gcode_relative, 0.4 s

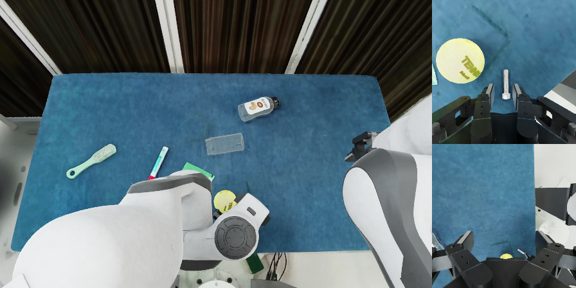R 331 -253 307, -1 1 -100, -100 1 1, 85. L 245 -29 53, 13 -5 -99, -61 -79 -4, 28. Camera 173 26 880, 36 1 -93, 6 -100 1

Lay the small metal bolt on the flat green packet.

T2 G91 G1 X0.7 Y-0.8 Z-11.3 A1.5 B0.6 C0.8 S27.6
